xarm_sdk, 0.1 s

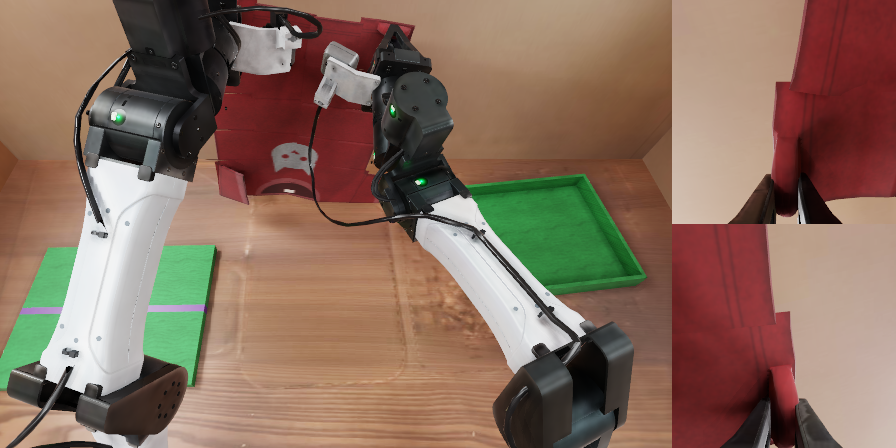R 581 -74 459, 97 -2 23, -23 -18 96, 11. L 554 146 517, 99 5 -11, -11 14 -98, 11. Camera 62 5 783, 55 0 -83, -1 -100 0
right.set_servo_cartesian([581.0, -74.3, 459.5, 76.5, -10.3, 91.5])
right.set_gripper_position(95)
left.set_servo_cartesian([554.4, 146.1, 517.3, -96.3, 8.3, -88.3])
left.set_gripper_position(96)

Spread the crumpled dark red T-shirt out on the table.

right.set_servo_cartesian([610.7, -74.4, 466.7, 74.4, -3.2, 91.6])
right.set_gripper_position(0)
left.set_servo_cartesian([597.6, 147.1, 490.8, -95.0, 2.8, -89.3])
left.set_gripper_position(0)
